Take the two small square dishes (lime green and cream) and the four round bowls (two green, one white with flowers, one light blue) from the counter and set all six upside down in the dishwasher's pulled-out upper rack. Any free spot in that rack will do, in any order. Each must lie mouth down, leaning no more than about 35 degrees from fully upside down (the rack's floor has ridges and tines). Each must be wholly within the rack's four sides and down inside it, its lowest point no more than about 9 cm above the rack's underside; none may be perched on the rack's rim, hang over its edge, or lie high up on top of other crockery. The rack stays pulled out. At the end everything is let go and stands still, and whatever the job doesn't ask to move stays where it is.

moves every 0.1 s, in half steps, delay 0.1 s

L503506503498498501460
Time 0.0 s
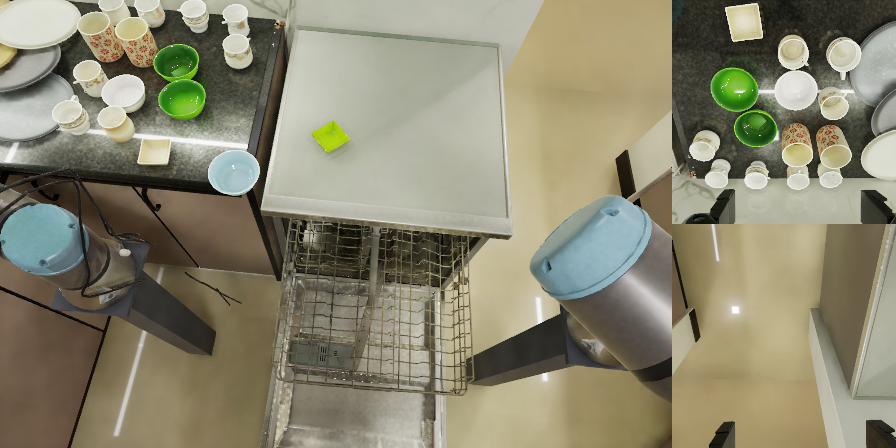C566 R668630388506587548400502508087 L374630419504588547400499510087

L507512508496498500460
L520534520489492500460
L533554530485488501490
L554588546475480503460
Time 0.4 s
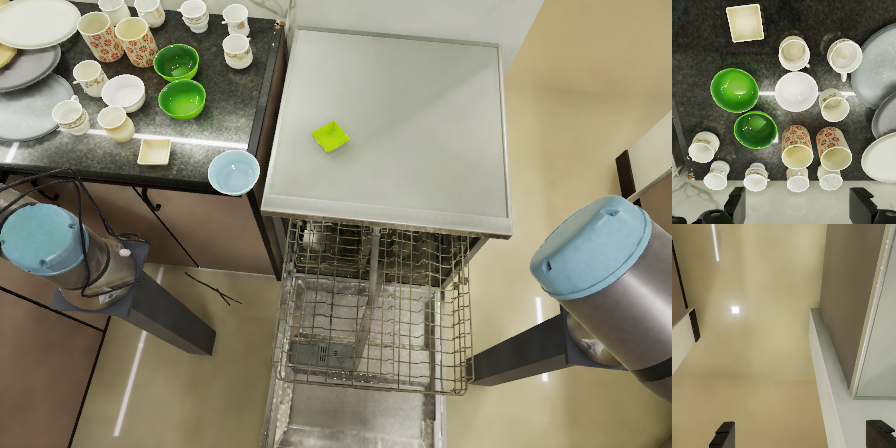C566 R668630388506587548400502508087 L376633420503589545400499508060

L569616557469474503473
L583648565462468506485
L594670567459464509485
L598686561456460513495
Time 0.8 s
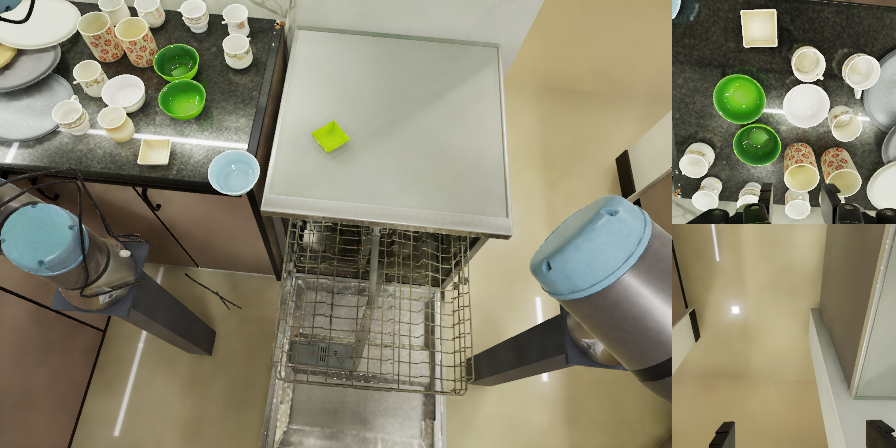C566 R668630388506587548400502508087 L384647427497594533400498497033

L600696554457458516500
L597704542458458520500
L593708531461458526500
L590706523463458527500
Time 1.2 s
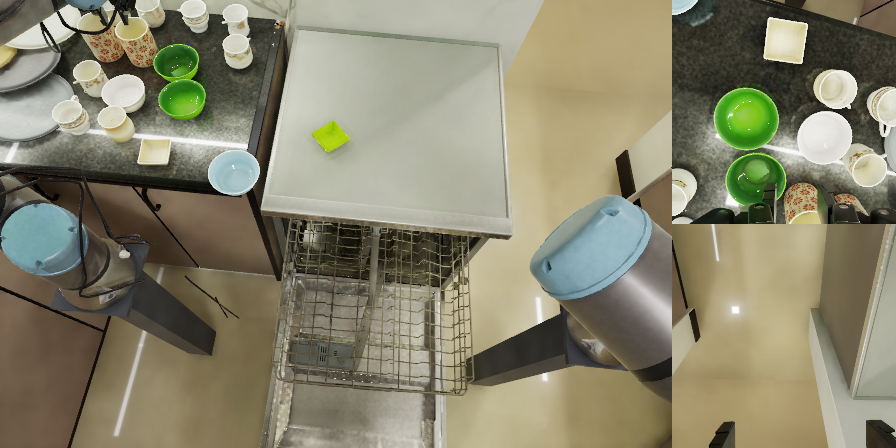C566 R668630388506587548400502508087 L396671434487598513402489481033

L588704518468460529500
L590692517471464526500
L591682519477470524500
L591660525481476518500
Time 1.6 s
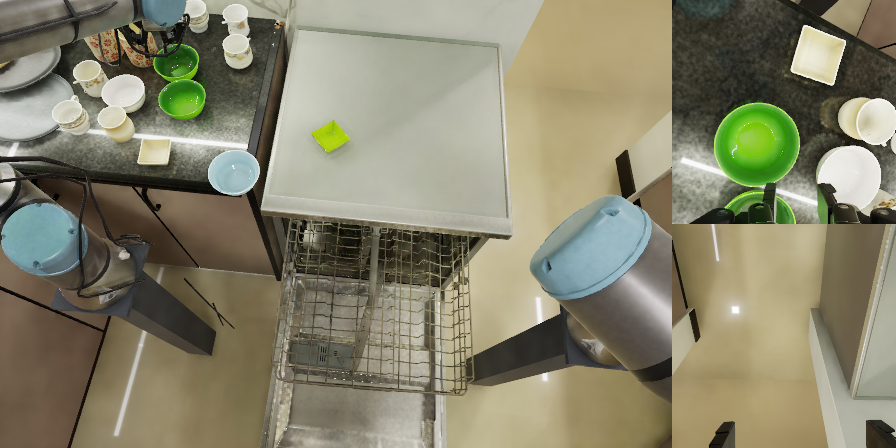C566 R668630388506587548400502508087 L408698436473596495409473467033

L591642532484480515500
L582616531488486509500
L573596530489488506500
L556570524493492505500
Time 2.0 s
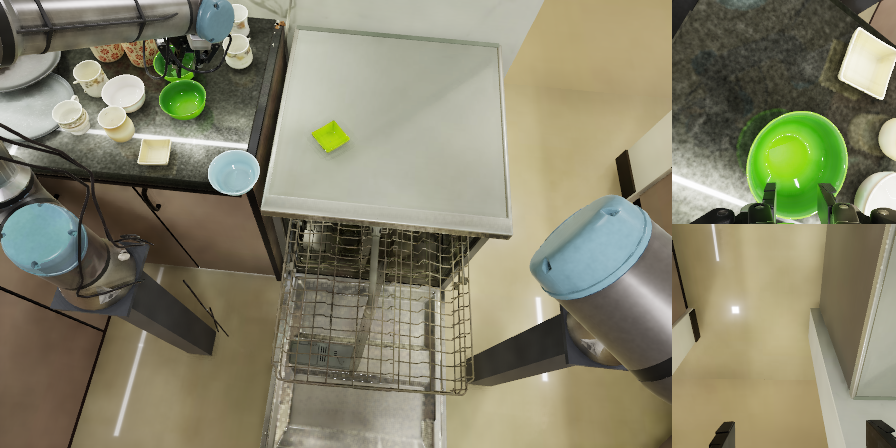C566 R668630388506587548400502508087 L417711439470595489413468463033

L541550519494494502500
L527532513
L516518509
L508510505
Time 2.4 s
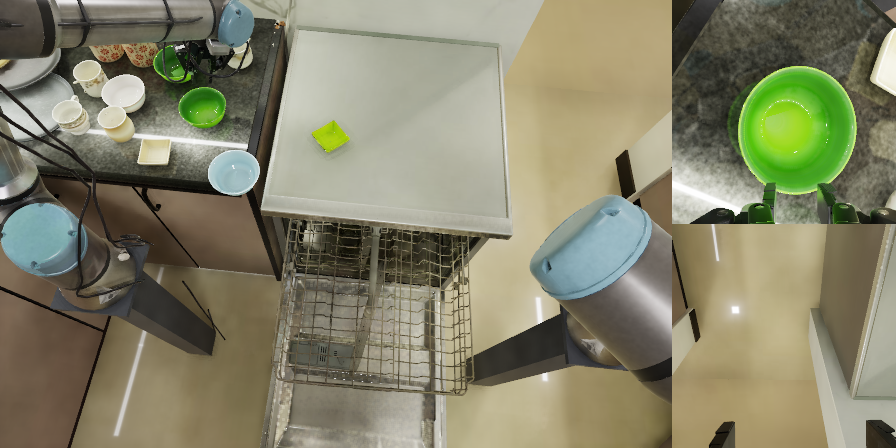C566 R668630388506587548400502508087 L421717441469594486414466461033

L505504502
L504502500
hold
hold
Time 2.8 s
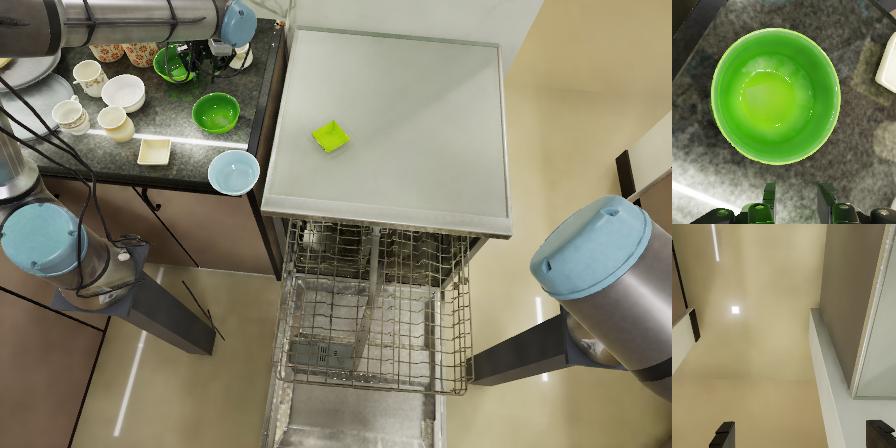C566 R668630388506587548400502508087 L422718442469594485414466461033

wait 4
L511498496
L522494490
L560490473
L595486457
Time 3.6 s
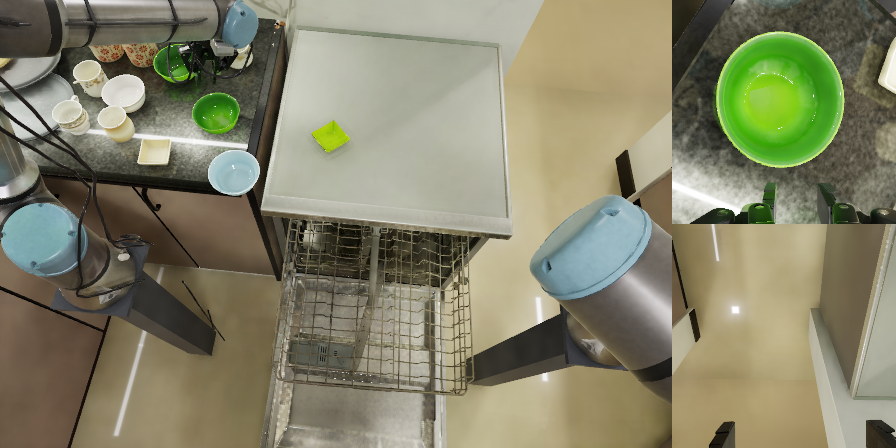C566 R668630388506587548400502508087 L424717441469594485414466461033

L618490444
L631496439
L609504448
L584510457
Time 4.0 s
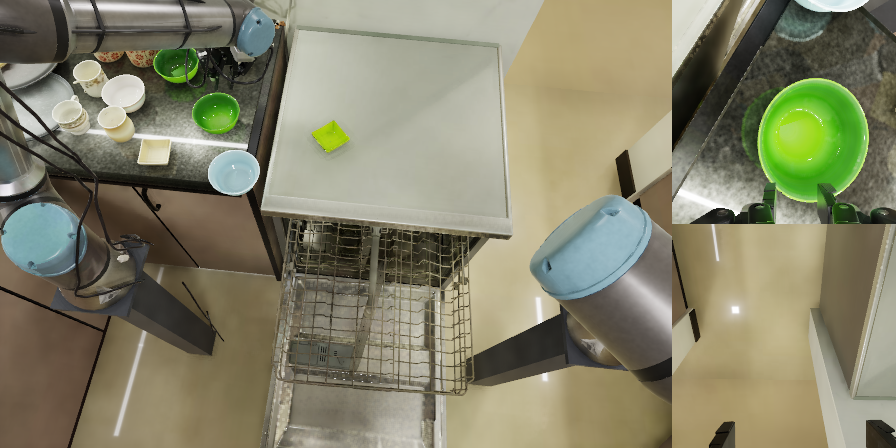C566 R668630388506587548400502508087 L438716435469594486414466461033

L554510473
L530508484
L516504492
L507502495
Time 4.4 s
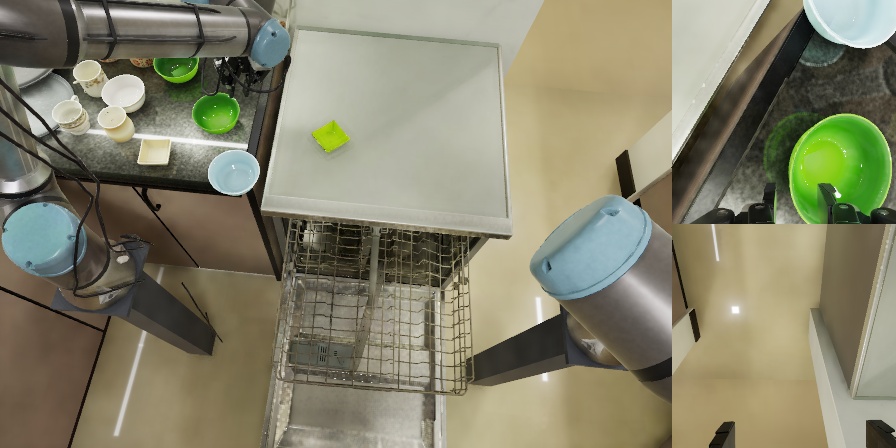C566 R668630388506587548400502508087 L445717431469594485414466461033

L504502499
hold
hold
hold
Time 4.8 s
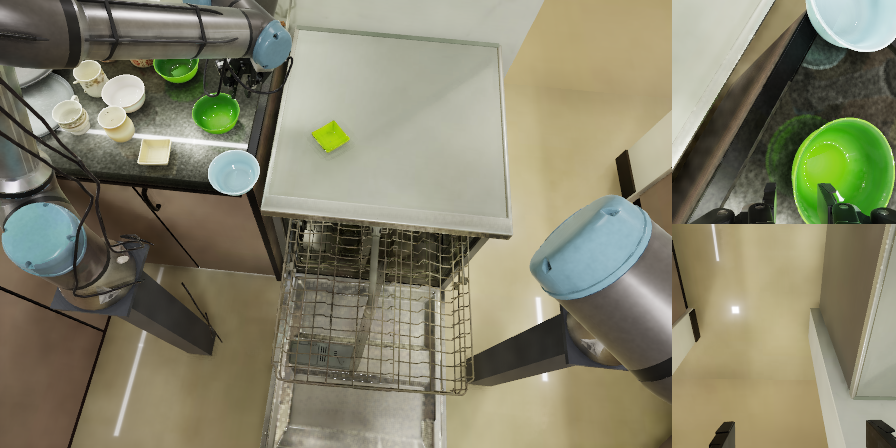C566 R668630388506587548400502508087 L445718431469594485414466461033

hold
L497504499
L495510498
L490524495
L482538492
L479550491
L477556491
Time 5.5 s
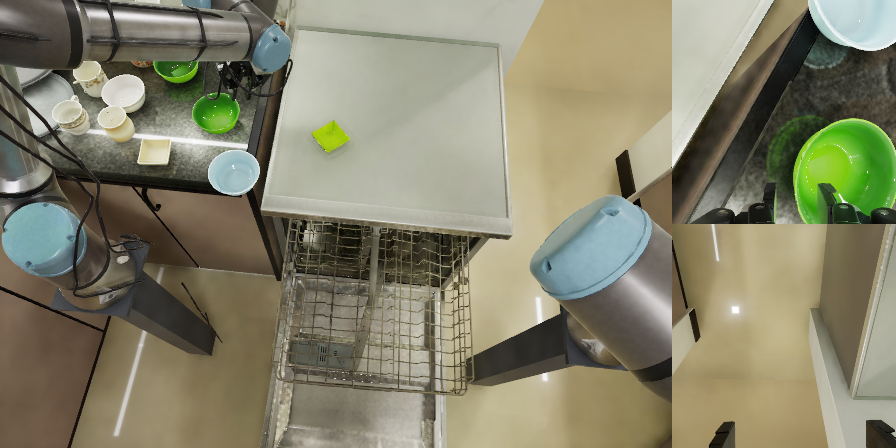C566 R668630388506587548400502508087 L444721431469594486414466461033

L477554491
L478550493
L483540494
L485530495
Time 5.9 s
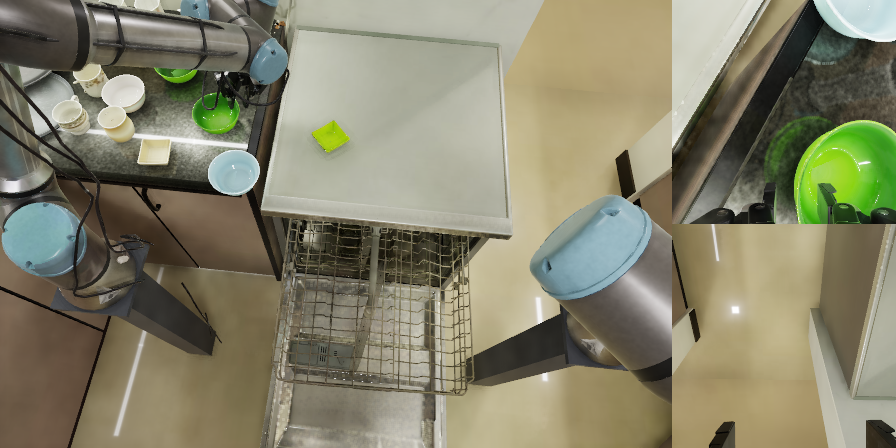C566 R668630388506587548400502508087 L442727430469594486414466461033

L490520497501500502468
L493512498501500502468
L496506500501500502468
L496504500
